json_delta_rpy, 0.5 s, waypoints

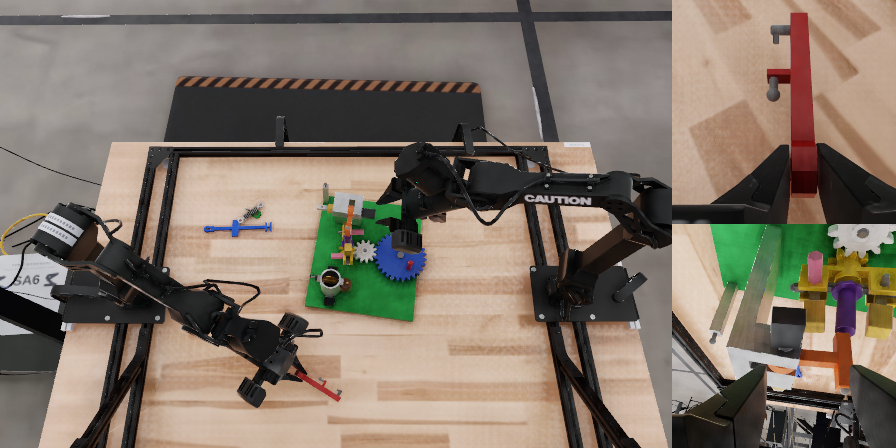R 123 -62 171, 17 63 -76, -98 7 -17, 37. L -174 101 60, -34 -65 -67, -86 51 -6, 10. Camera -306 25 1042, 42 0 -91, 0 -100 -1

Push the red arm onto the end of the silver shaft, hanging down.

{"right": {"position": {"x": -80.0, "y": 20.1, "z": -20.0}, "rotation": {"roll": -8.0, "pitch": -27.2, "yaw": 42.2}, "grip": 0.48}, "left": {"position": {"x": 84.9, "y": -70.1, "z": 30.0}, "rotation": {"roll": -16.7, "pitch": -22.0, "yaw": -5.2}, "grip": 0.00}}
